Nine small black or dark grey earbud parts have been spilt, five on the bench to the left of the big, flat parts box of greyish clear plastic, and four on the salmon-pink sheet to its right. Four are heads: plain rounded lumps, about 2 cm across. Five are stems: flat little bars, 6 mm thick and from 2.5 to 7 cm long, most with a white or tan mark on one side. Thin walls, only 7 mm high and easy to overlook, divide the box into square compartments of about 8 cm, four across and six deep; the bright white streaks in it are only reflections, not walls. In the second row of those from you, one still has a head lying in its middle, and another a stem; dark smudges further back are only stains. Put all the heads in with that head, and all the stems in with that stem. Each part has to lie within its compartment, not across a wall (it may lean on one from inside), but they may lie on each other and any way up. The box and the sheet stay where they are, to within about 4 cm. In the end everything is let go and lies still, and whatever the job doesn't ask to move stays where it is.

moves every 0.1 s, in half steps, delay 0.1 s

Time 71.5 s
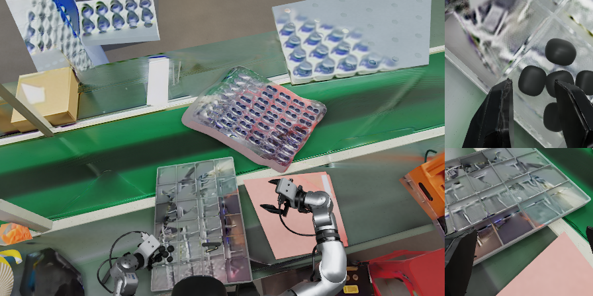C564 R530729324420551531536501593080e565698263 L441771286542580542571499430029e424735222

L498502498
L498466500504506497500
L500428500507512493500
L471406494516522487500
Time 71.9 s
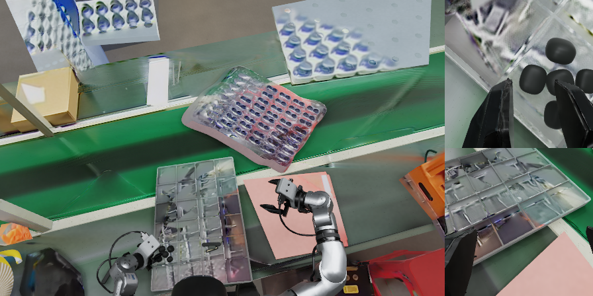C564 R530729324420551531536501593080e565698263 L440769286542580542570500429029e423734222

L446402488521528480500
L450434494518520485500
L472462500513510492500
L494486501506502497500
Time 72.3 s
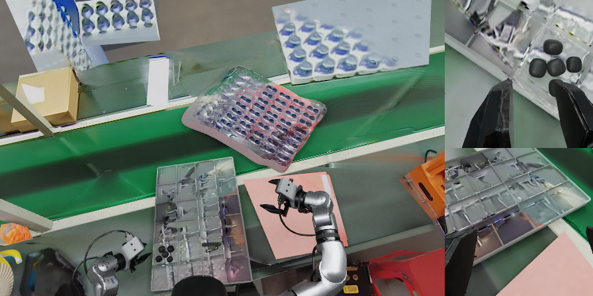C564 R530729324420551531536501593080e565698263 L434756285554573542561501421029e419730221

L498494500
L498496500
L500496500
L500496500
